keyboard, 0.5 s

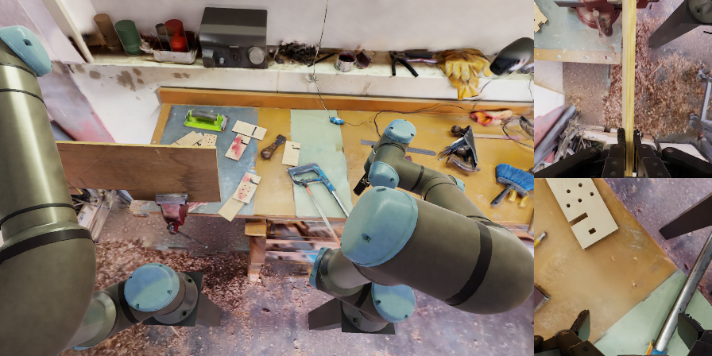R 378 873 492, 0 100 0, -68 0 -74, 88. L -586 546 415, -6 100 0, 1 0 -100, 8. Camera 963, 2 86 51, 100 -3 0

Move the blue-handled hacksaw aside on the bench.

R> a81 r12 w21 e14 L> x8
